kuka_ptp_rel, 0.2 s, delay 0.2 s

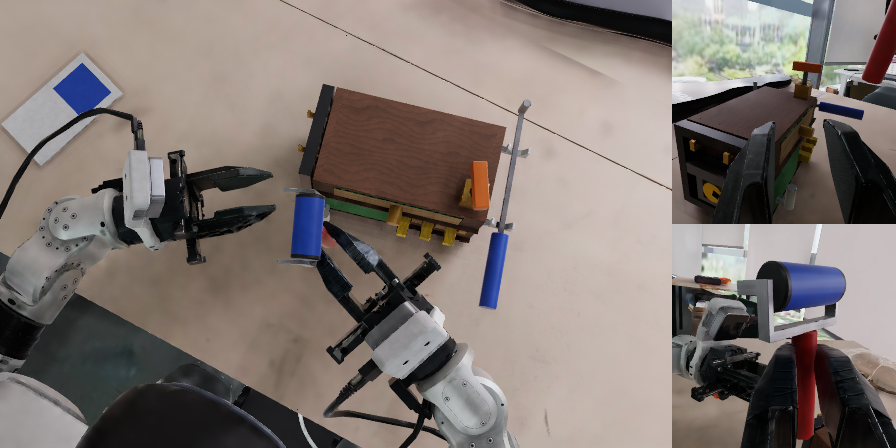R joints -25 -38 23 -36 40 9 24, 232 32 230, 29 94 20, 93 -32 17, 13. L joints 6 36 7 -23 -46 4 -43, 251 112 155, 62 -77 14, -78 -61 13, 26. Camera 146 -27 832, 17 10 -98, 50 -87 0

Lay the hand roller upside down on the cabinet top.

R: PTP_REL {A1 -6.27, A2 -1.80, A3 1.88, A4 1.65, A5 -1.44, A6 3.94, A7 2.29}
R: GRIP(0.0)
L: PTP_REL {A1 3.58, A2 0.28, A3 3.43, A4 -2.30, A5 -0.14, A6 2.35, A7 5.40}
L: GRIP(26.7)
